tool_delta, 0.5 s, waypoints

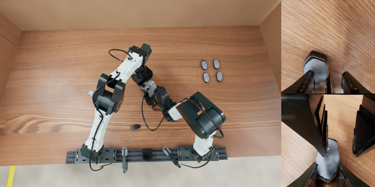R -3 889 324, -54 52 66, 78 0 63, 30. L -9 880 357, 18 96 -22, 79 -1 62, 30. Camera 903, -4 95 32, 100 4 0

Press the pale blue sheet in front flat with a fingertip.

R503500497500499500495 L496502489498501501499
